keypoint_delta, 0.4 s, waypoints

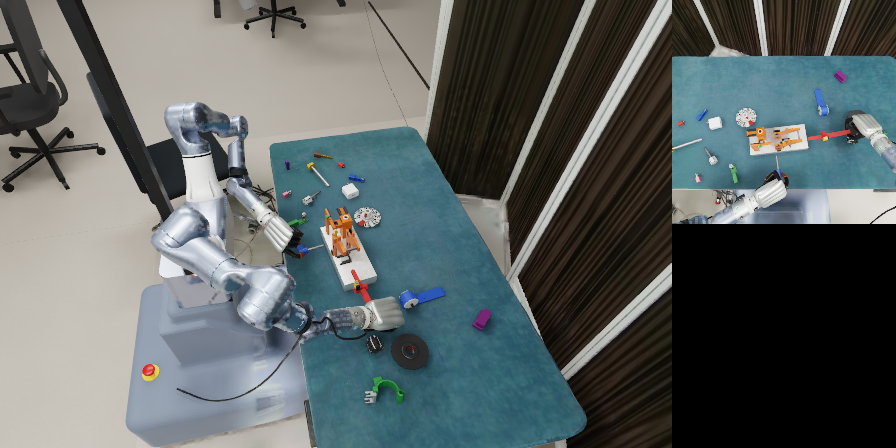R 103 1037 575, -27 77 58, 93 5 36, 15, tips -19 100 101, -39 115 130, -34 78 77, -48 82 64, -65 80 58. L -127 1061 834, 59 81 5, 32 -17 -93, 41, tips -5 96 120, 12 127 148, 13 82 71, 32 78 72, 49 80 66. Camera 1142, -1 75 67, 100 1 0

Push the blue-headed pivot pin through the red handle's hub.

R499508495523499512495497500t500500501i500500500m500500500 L512504494487507536514493460t500500500i500500500
